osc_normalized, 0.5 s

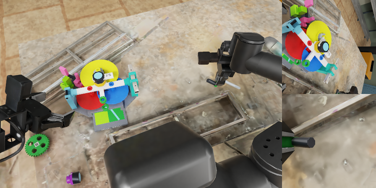R 392 -479 97, -4 -1 -100, 91 -42 -4, 20. L 376 161 327, 50 -65 -58, -80 -61 0, 106. Camera 12 44 877, 48 -18 -86, -35 -94 0

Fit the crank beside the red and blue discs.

[-0.097, 0.411, 0.253, 0.147, -0.042, 0.049, 1.00, 0.000, 0.000, 0.000, 0.000, 0.000, 0.000, -1.00]
